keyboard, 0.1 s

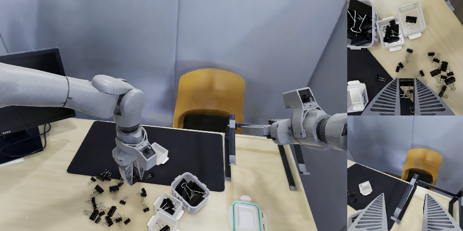R 274 510 552, -26 64 72, 94 0 33, 88. L -105 703 489, -1 100 0, -71 0 -70, 31. Camera 800, 2 65 76, 100 -3 0

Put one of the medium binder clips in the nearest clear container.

R> z2 L> d4 f1 s8 e4 x11
